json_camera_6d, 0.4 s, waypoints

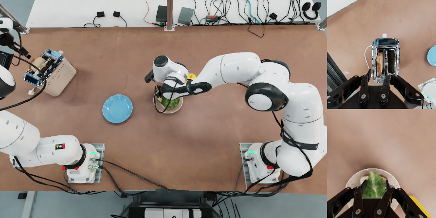R -1 -107 1098, 2 32 95, 66 -72 23, 64. L -780 -305 928, 2 33 94, 88 44 -17, 45. Camera 1042, -2 -32 -95
{"right": {"position": [-0.001, -0.107, 1.098], "rotation": [-0.754, -0.616, 0.229, 0.656, -0.719, 0.229], "gripper": 0.064}, "left": {"position": [-0.780, -0.305, 0.928], "rotation": [0.474, -0.833, 0.285, 0.880, 0.442, -0.172], "gripper": 0.045}}

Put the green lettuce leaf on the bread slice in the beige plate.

{"right": {"position": [-0.002, -0.106, 1.096], "rotation": [-0.754, -0.615, 0.230, 0.656, -0.718, 0.233], "gripper": 0.031}, "left": {"position": [-0.778, -0.303, 0.926], "rotation": [0.472, -0.835, 0.281, 0.881, 0.440, -0.172], "gripper": 0.046}}
